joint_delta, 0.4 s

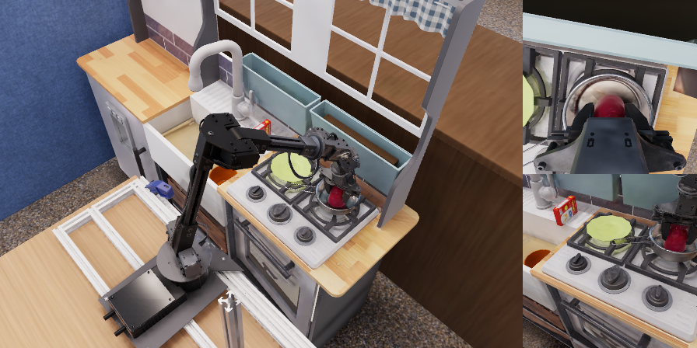R joints -15 18 13 6 47 -29, 357 -76 53, 19 2 -98, 19 -98 2, 35. Camera -178 -424 825, 43 49 -76, 75 -66 0

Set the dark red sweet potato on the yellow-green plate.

R500448446493613506493
